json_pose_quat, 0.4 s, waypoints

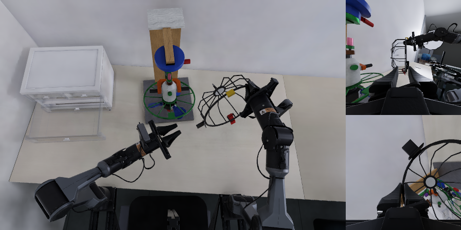R 380 -261 446, 92 14 -35, -38 37 -85, 6. L 239 -14 336, 50 -84 19, -86 -47 19, 24. Camera -6 -3 1088, 37 0 -93, 6 -100 2
{"right": {"position": [0.380, -0.261, 0.446], "rotation": [0.502, -0.494, 0.657, -0.267], "gripper": 0.006}, "left": {"position": [0.239, -0.014, 0.336], "rotation": [0.443, 0.582, -0.260, 0.631], "gripper": 0.024}}

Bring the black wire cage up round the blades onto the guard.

{"right": {"position": [0.376, -0.251, 0.469], "rotation": [0.545, -0.466, 0.648, -0.257], "gripper": 0.000}, "left": {"position": [0.243, -0.022, 0.340], "rotation": [0.427, 0.564, -0.284, 0.648]}}
